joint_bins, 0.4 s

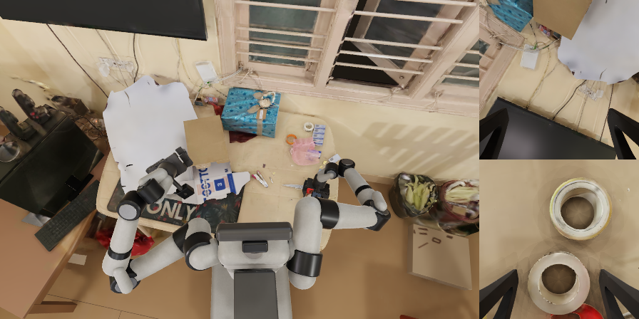R joints -23 64 -37 -88 -23 -65 -79, 289 -298 25, -41 15 -90, 37 93 -1, 73. L joints 41 73 126 -140 30 -35 -92, 280 254 468, 77 2 -63, -35 85 -40, 89. Camera -153 21 1267, 47 2 -88, -1 -100 -2

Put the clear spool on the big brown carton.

128 126 128 132 129 127 126 109 128 128 128 128 128 128 128 253
